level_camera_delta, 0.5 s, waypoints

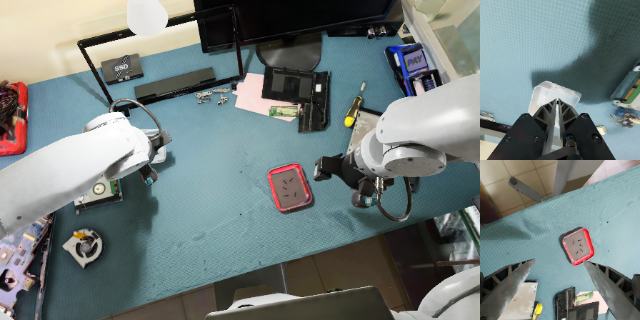R 195 714 165, -21 98 -3, -97 -20 16, 78. L -218 802 264, -2 96 28, -88 11 -47, 3. Camera 824, 0 96 29, 100 0 0

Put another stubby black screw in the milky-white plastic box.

R500500500500500500501 L501499500500500500515
